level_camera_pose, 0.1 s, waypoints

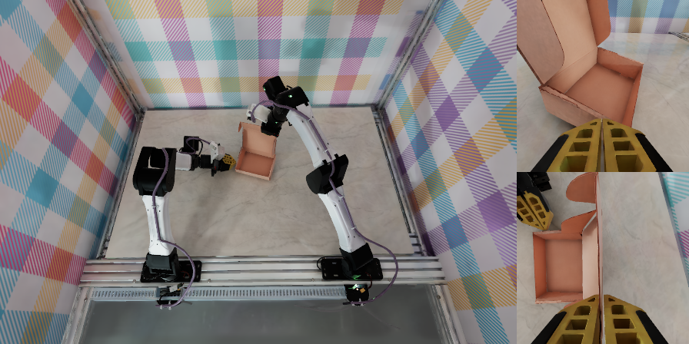R 19 779 638, -32 91 27, 28 -18 94, 1. L -115 916 578, 96 24 10, 11 -2 -99, 0. Camera 963, -1 86 50, 100 1 0
R505695409468591527528482594001 L471729394596524510511498401000

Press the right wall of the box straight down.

R502700407465592516525493597000 L471729394596524511511500401000
